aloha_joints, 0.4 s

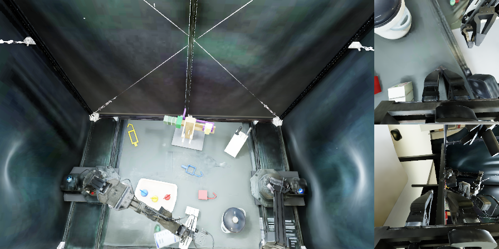R joints 70 62 -14 95 -85 -129, -385 -102 -17, 34 93 -15, 10 12 99, 26. L joints -25 35 -1 10 21 -14, -245 -68 10, -20 -54 -82, -93 35 0, 0. Camera -205 21 1227, 44 -2 -90, 1 -100 3
[-0.445, 0.617, -0.023, 0.172, 0.365, -0.239, 0.00, 1.214, 1.074, -0.240, 1.661, -1.486, -2.244, 0.43]

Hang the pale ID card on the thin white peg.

[-0.429, 0.620, -0.026, 0.158, 0.369, -0.220, 0.00, 1.237, 1.096, -0.284, 1.641, -1.610, -2.287, 0.41]
